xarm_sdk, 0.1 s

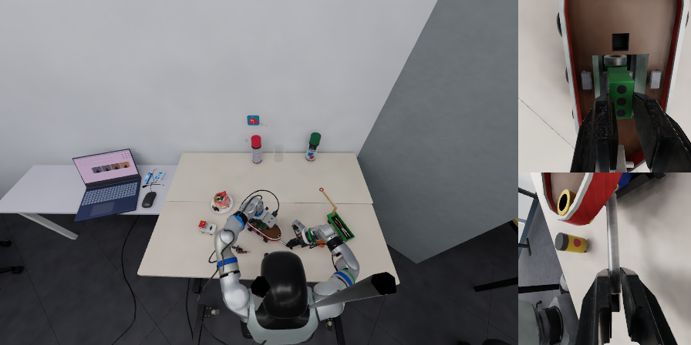R 255 -64 49, -10 81 -58, 58 -43 -69, 9. L 345 65 104, -2 -11 -99, -81 59 -5, 18. Camera -72 47 1008, 63 2 -78, 0 -100 -3
right.set_servo_cartesian([254.5, -63.9, 49.3, -130.1, -25.1, 26.5])
right.set_gripper_position(97)
left.set_servo_cartesian([344.6, 65.5, 104.4, -176.9, -5.7, -126.5])
left.set_gripper_position(186)

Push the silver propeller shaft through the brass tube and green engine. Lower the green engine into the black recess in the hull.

right.set_servo_cartesian([254.3, -63.9, 49.3, -130.1, -25.1, 26.5])
right.set_gripper_position(0)
left.set_servo_cartesian([343.7, 62.4, 109.2, -177.8, -6.5, -126.4])
left.set_gripper_position(0)
